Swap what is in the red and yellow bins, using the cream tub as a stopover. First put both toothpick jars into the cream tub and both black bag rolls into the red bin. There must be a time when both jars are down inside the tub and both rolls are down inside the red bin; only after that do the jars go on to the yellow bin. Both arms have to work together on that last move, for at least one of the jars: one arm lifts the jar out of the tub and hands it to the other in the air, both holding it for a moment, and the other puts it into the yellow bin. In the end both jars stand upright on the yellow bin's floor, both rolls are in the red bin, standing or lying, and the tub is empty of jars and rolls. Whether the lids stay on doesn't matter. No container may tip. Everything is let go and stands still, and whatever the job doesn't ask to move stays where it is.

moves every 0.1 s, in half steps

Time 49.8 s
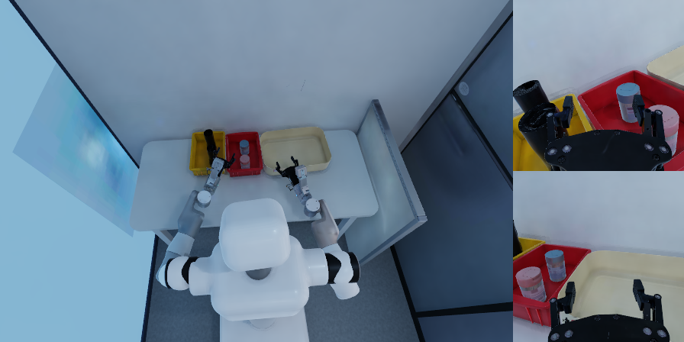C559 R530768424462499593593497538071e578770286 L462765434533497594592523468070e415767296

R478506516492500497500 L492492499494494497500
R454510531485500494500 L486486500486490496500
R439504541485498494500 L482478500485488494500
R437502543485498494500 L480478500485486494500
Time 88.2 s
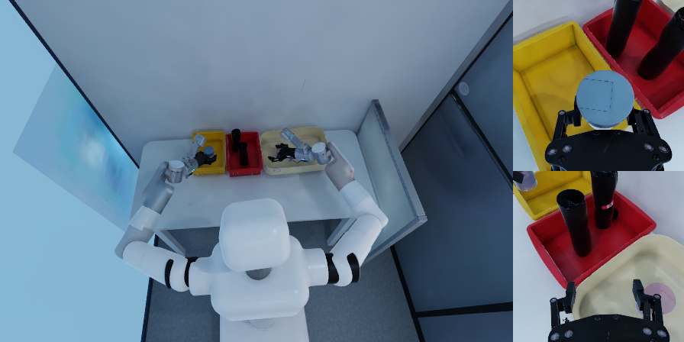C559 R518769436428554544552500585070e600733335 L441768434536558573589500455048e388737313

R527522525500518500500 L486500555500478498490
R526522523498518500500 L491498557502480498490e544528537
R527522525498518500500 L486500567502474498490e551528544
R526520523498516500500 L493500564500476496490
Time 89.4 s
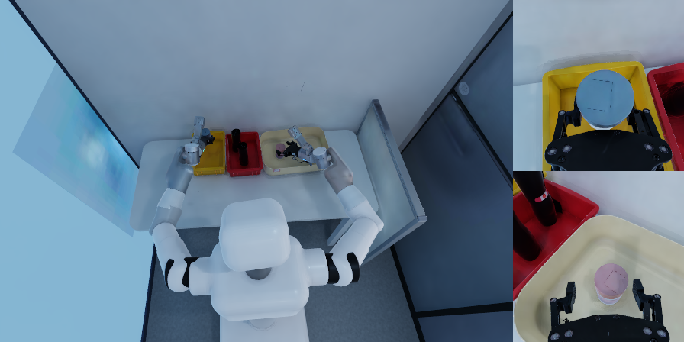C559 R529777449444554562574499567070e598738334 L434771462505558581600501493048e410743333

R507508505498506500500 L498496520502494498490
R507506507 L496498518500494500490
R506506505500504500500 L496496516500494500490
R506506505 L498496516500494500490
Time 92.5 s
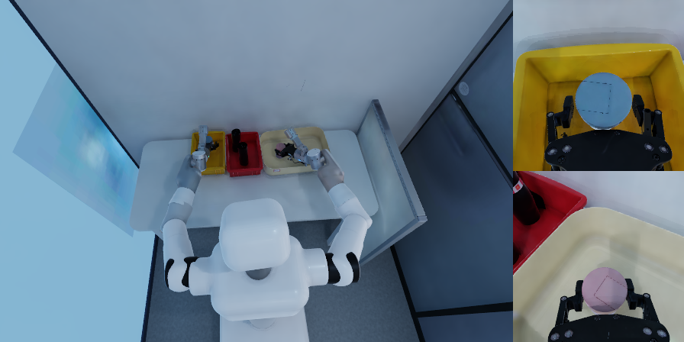C559 R527788456447555565577500563050e589740338 L433793469500557582600500499070e420744337

L498504498
R498478500 L499486494
R500458500 L499468488
R502428504 L498442484
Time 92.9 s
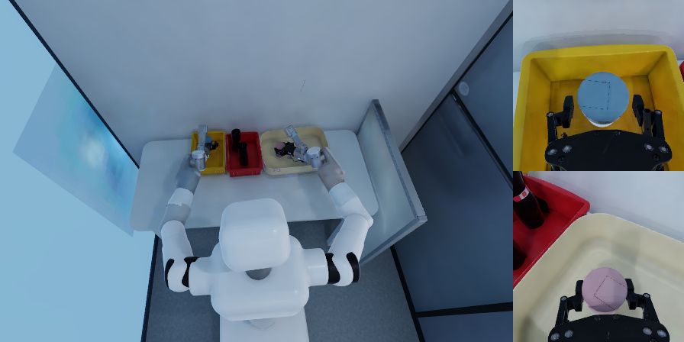C559 R527783455447556564577501564050e591739339 L433790467500558581600500500070e418745335

R504414504 L499430478
R504408504 L499424478
R504410502 L499426478
R504426502 L498440482
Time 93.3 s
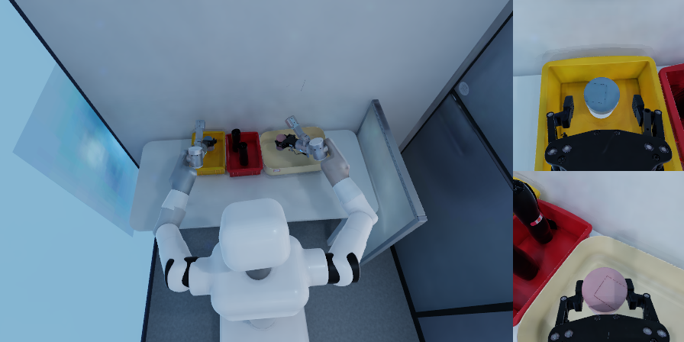C559 R527767455447555564577501564050e593735340 L433776462500558582600500500070e413745332

R504440504 L499454488
R504470502 L499478492
R504488502 L498492498
hold
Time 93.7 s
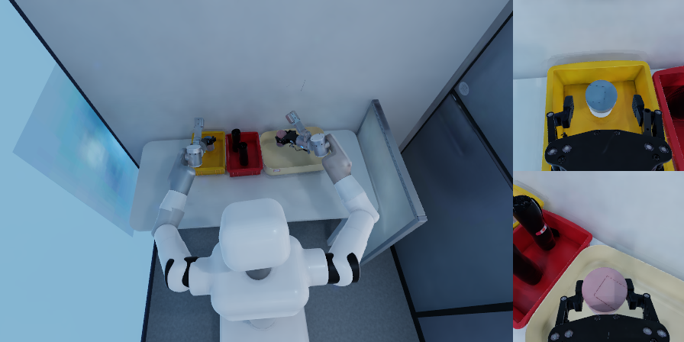C559 R527761456447555565577500564050e594733340 L433771461500557582600500499070e411745332

hold
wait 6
R491500487500494500490 L514498483500510500500
R481500472500488500490 L526496469500522500500
R467500454502480500490 L535496454500532500500
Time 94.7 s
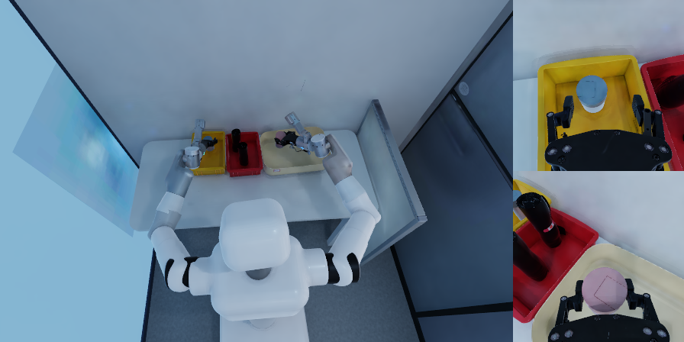C559 R525761452443555562574500568050e596732339 L437771457510557581599499489070e407745329

R460500443500474500490 L540496446500538502500
R459502439500472500490 L541496444500538502500
R458498441500472500490 L539496444502538502500
R458500441500474500490 L539496444502538502500
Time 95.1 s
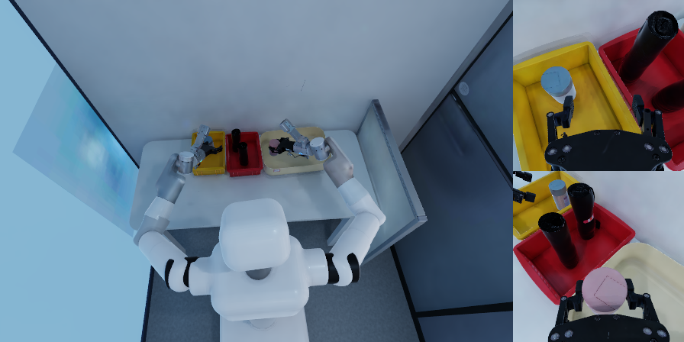C559 R517761441433554551561501579050e599732338 L445769448530557577594499465070e398742323

R458498443500474500490 L539496444500538504500
R456498445500472500490 L541494444500538504500
R458498449502472498490 L542488446502538502500
R457496453502474498490 L540490446502538502500
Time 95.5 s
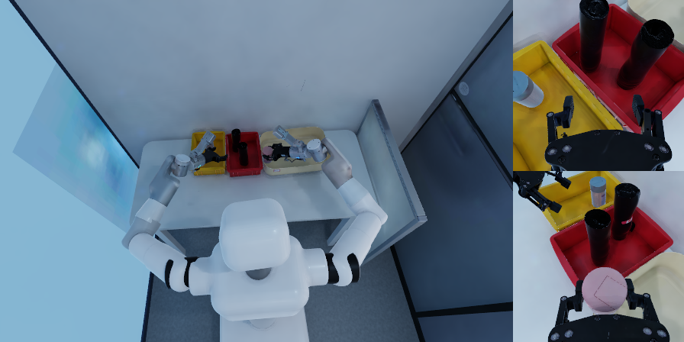C559 R509760430425555537545500590050e600730338 L454768436550557565580499440070e392737319

R457496453500474500490 L540492448502540502500
R453496456500472500490 L542492448502540502500
R452498458500472500490 L540492448502538502500
R454496463500472500490 L540492448502538502500
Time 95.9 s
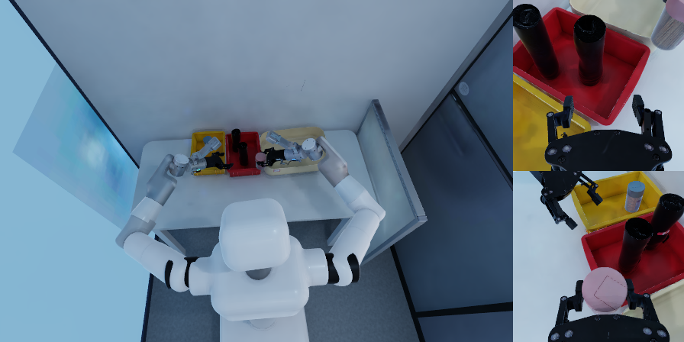C559 R499760420419555520524500597050e597729340 L464767423568557546556500417070e388732319

R455496467500474500490 L540492448500536502500
R470496480502484500490 L523494470500522500500
R474498483502486502490 L521494476502518500500
R474500479500484500490 L525496471502522502500
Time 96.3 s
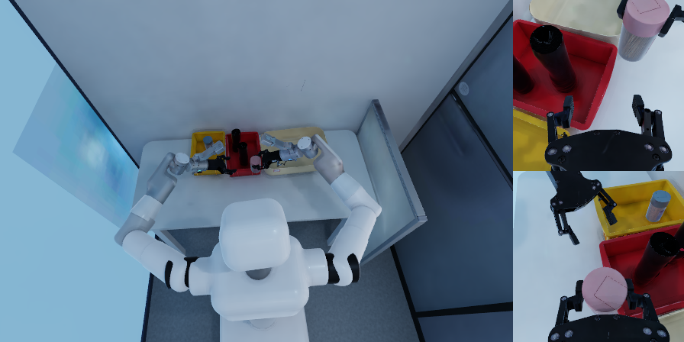C559 R494760416417554511513500599050e595728343 L469766416574557535543499410070e388730320

R470500478500484500490 L528496469500524502500
R477496487500490500490 L520496482500516500500
R483498490500492500490 L516498486502512500500
R485498488500490500490 L514498483502512500500
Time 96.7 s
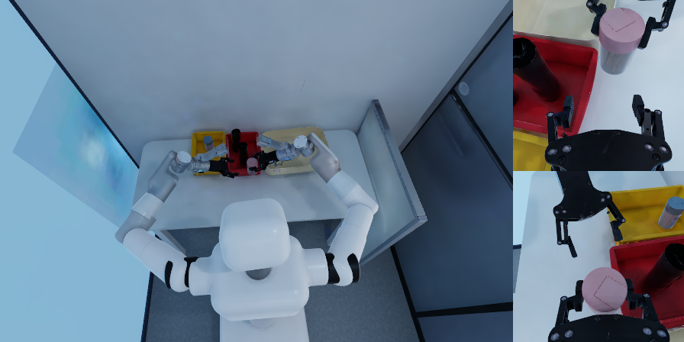C559 R490759413416555504505500600050e592727345 L474765411578557524530500405070e389729322

R485500488500492500490 L514498485500510500500
R487500490500494500490 L514498487500510500500
R487500490500494500490 L514498487502510500500
R487500490500492500490 L511498489502508500500
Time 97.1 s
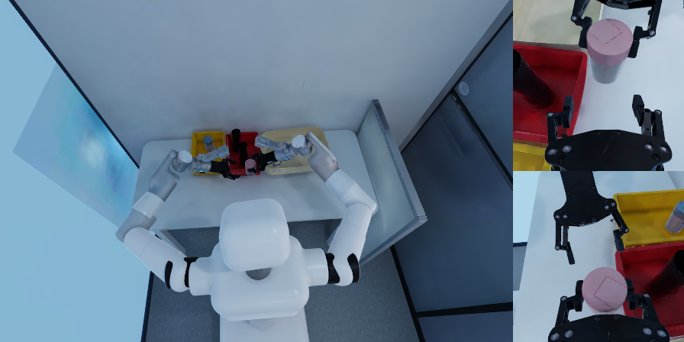C559 R488759411416555500500500600050e590727346 L476764408580557519524500403070e389728323

R487498490500492500490 L511500489500508502500
R491498495 L511500491500508502500
R494500497 L506498497
R496500498
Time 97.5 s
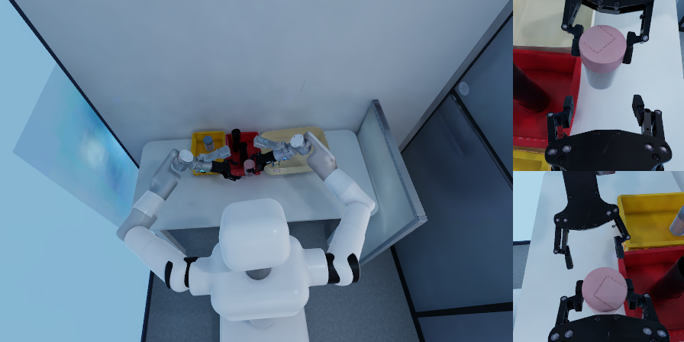C559 R487759411416555499498500600050e589726347 L477764407580557516520500402070e390728324

R496500496
R496500496
R496500496
R496500498
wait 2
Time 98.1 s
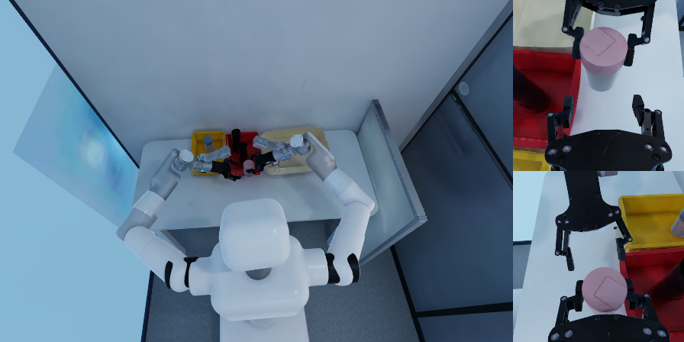C559 R487759410416555498498500600050e589726347 L477764407580558516520500402070e390728324

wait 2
L518504502
L534504506
L542504507
L535504508
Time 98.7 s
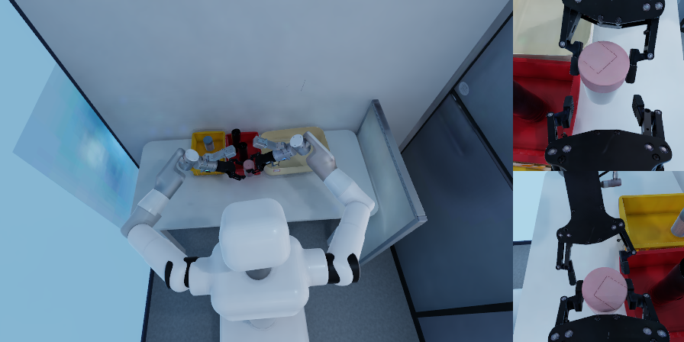C559 R487759410416555498498500600050e589726347 L483765408580558516520500402070e393729327

L530504505
L522502504
L518502504
L516502504
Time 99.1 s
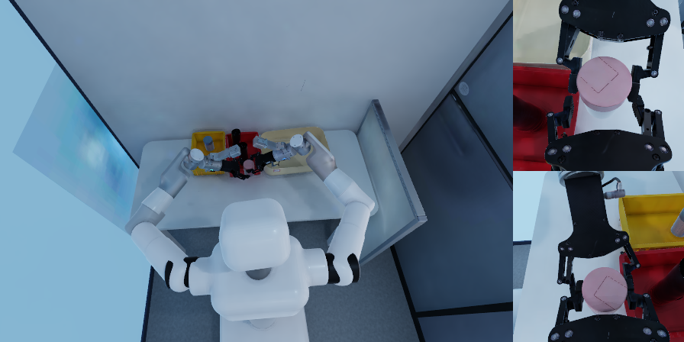C559 R487759410416555498498500600050e589726347 L487765409580558516520500402070e395730329

L514502504
L514502504
L514502504
L512502501
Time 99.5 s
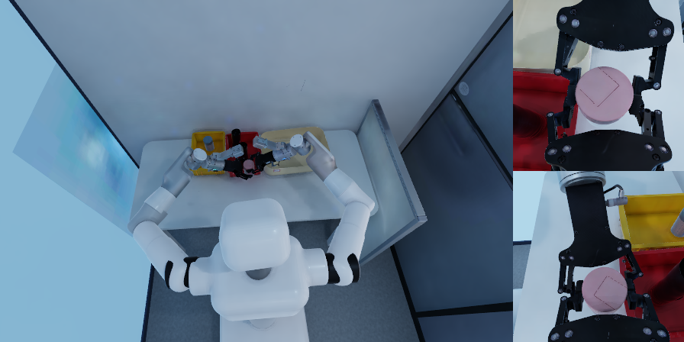C559 R487759410416555498498500600050e589726347 L490766409580557516519500402070e396731330

L506502503500500500465
L500502502500498500465
L500500500500498500476
L500500500500500500488
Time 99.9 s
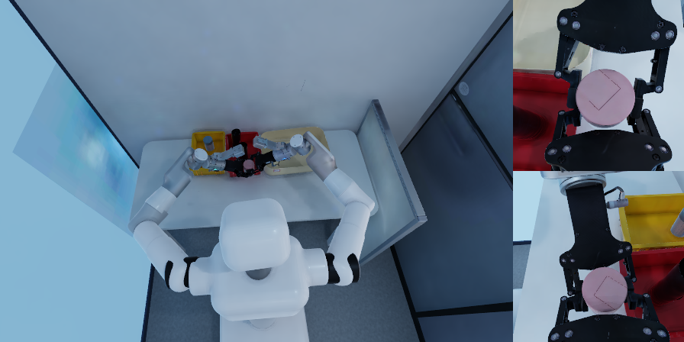C559 R487759410416555498498500600050e589726347 L491766409580558516520500402048e397731330

L500500500500500498488
L500500500500500500488
hold
hold
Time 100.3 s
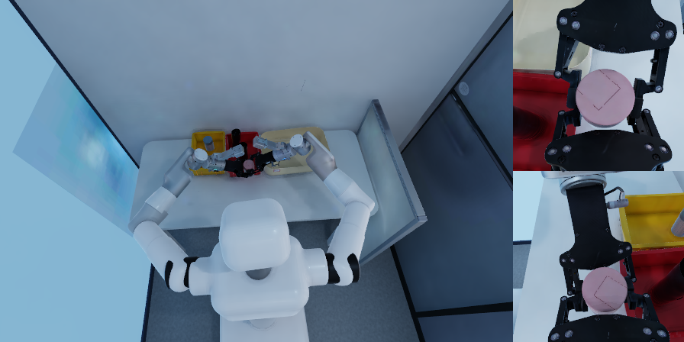C559 R487759410416555498497500600050e589726347 L491766409580558516520500402048e397731330

hold
hold
R500500500500500502522
R500500500500500502522
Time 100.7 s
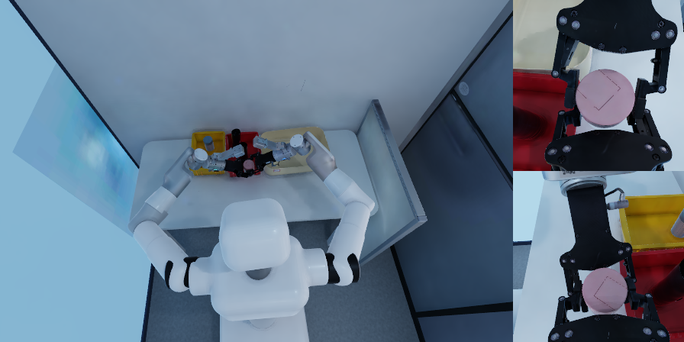C559 R487759410416554498497500600060e589726347 L491766409580558516520500402048e397731330

R502502500500500500517
hold
hold
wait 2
R514492500 L470500497500496500490
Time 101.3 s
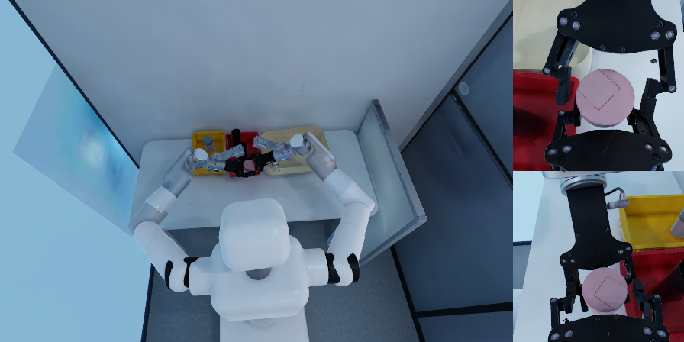C559 R487759410416554498497500600070e589726347 L491766409580558516520500402048e397731330

R528484501 L440500493500494500490
R522484502 L450502496
R534478502500504500500 L451502506500482498490
R552470500500506500500 L440500513500470498490
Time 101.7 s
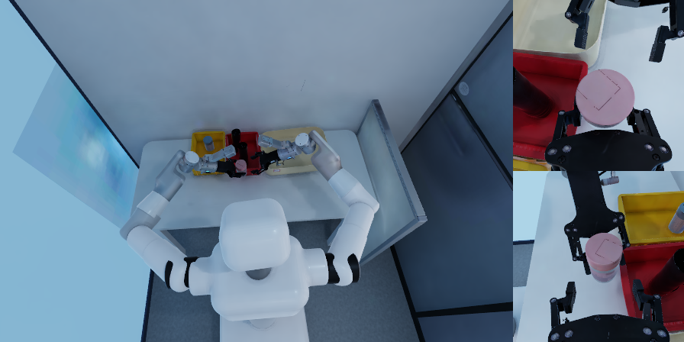C559 R493756410416555499499501600070e593725345 L480765410578557525529501404048e391730324

R544476505502506500500 L451506508498478500490
R542484505502514500500 L453504507498478500490
R548488499500520500500 L440502513500468500490
R540494501500514500500 L451504508500478500490
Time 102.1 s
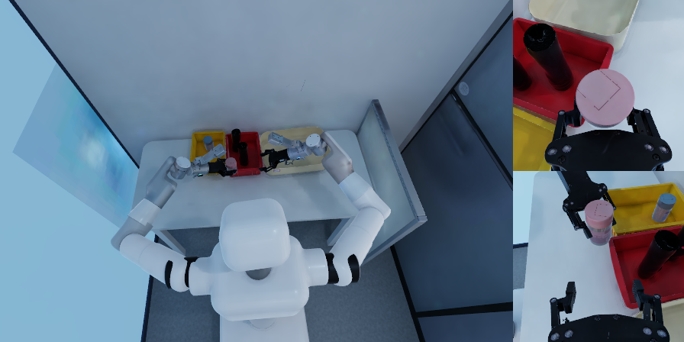C559 R503753411417555507509500600070e601724339 L469766413572557539547501411048e386730316

R538496500500514500500 L453506507498478500490
R548492499500522500500 L440502515498470500490
R540494501500516500500 L455502509500478500490
R538496498500514500500 L458504511500478500490
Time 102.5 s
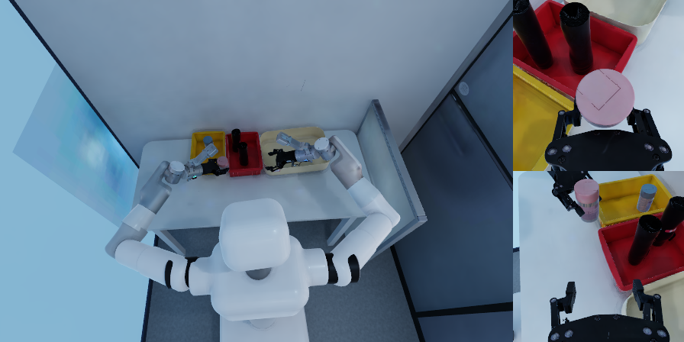C559 R510752412418555516519500598070e607724334 L460766415566557549559501419048e383730311

R548492499500520500500 L448504518498470498490
R562492501500524500500 L439506527498464500490
R561494499500524500500 L442508532500462500490
R546496499498520500500 L454508535500464500490
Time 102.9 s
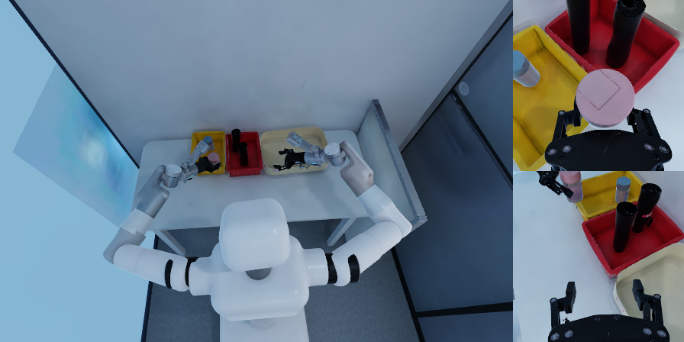C559 R521750412422554530536500593070e614723325 L448766422549557565579501439048e382732307

R534496498498514500500 L459510540498464500490
R516498498500506500500 L470508547500464498490
R506500499 L474510551500464498490e538548520
L480512554498464496490
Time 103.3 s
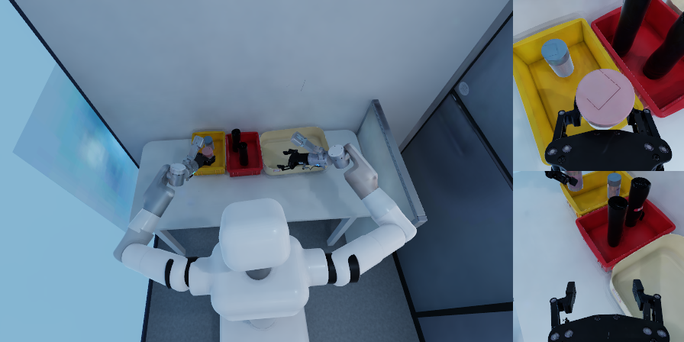C559 R525749412423555533540500592070e616722322 L440767431532558575591502459048e386737309

L483512556500466496490
L494508534500480496490
L497504530498482498490
L486504537500478500490
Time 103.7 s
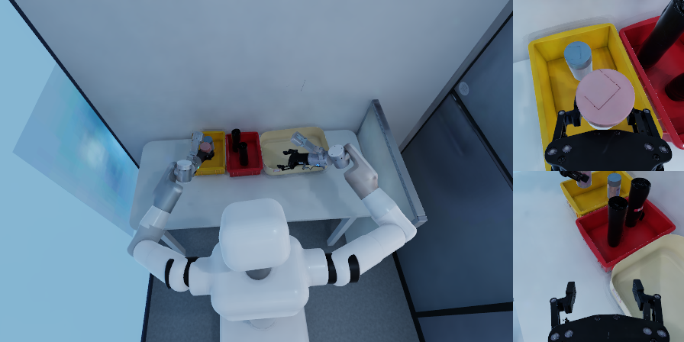C559 R524749412423555533540500592070e616722322 L437769440516558580598501479048e395744315

L492502537500480498490
L495502526500486498490
L496500522500488498490
L494502519500488498490
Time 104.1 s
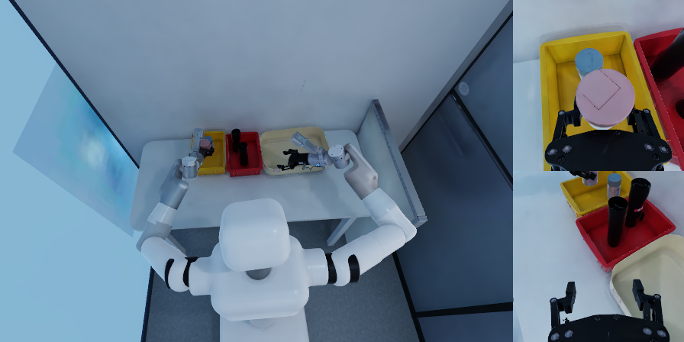C559 R524749412423554533540500592070e616722322 L435770445509558581599501489048e400747319

L494500517500490498490
L496500516500492498490
L494500515500492498490
L494500515500490498490
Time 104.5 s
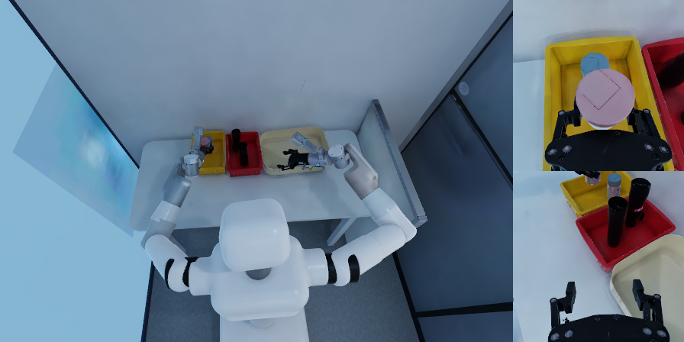C559 R524749412423554533540500592070e616722322 L434771448503558582600501496048e403748322

L494500515502490498490
L499500510
L498500504
hold
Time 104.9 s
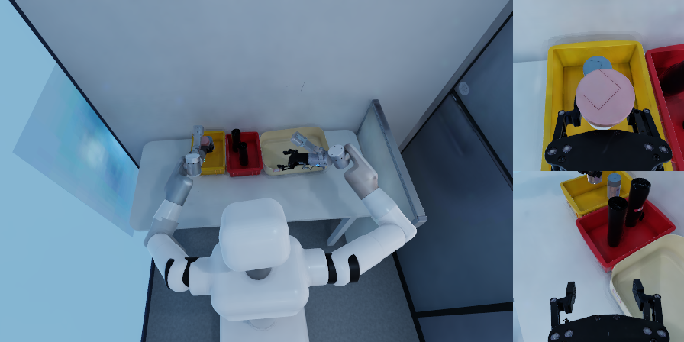C559 R524749412423554533540500592070e616722322 L434771449501557582600500499048e405748323

hold
hold
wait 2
L500526500
L500550500
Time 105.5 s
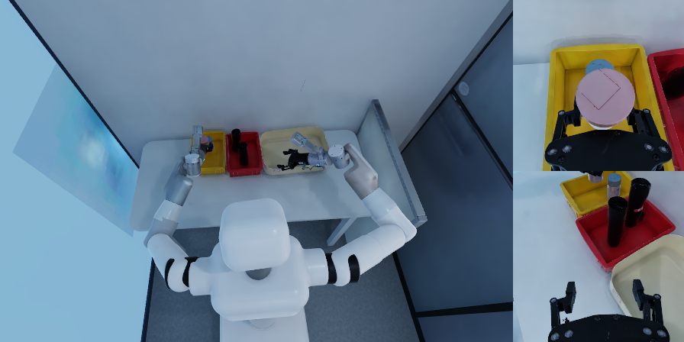C559 R524749412423554533540500592070e616722322 L433772450500556583600500500048e405749322

L505578494
L505584494
L505576494
L503568494
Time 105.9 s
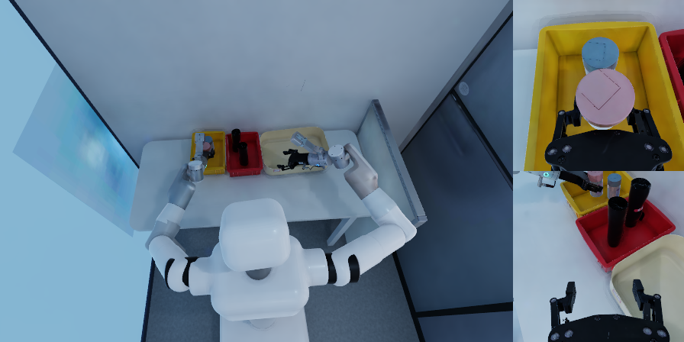C559 R524749412423554533540500592070e616722322 L433784450500556583600500500048e406751321

L505554494
L505548494
L505536494
L503528494
